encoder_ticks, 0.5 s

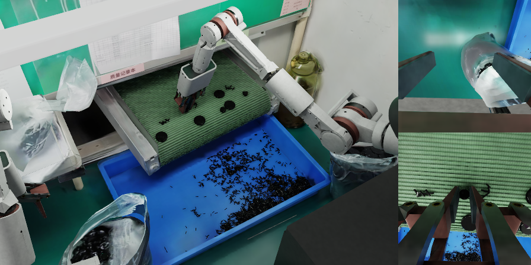R joints 157 -105 -100 -46 0 96 11, 691 -71 197, 32 5 -95, 14 -99 0, 16. L joints -128 -89 99 -113 -14 150 -20, 473 407 293, 0 -2 -100, 2 -100 2, 78. Camera -44 300 1014, 58 -33 -75, -49 -87 0
3834,853,915,1521,2048,3137,2168,16,591,1033,3179,758,1884,3753,1816,78

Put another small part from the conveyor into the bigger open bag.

3835,854,915,1491,2049,3166,2165,7,591,1033,3179,758,1884,3753,1816,78
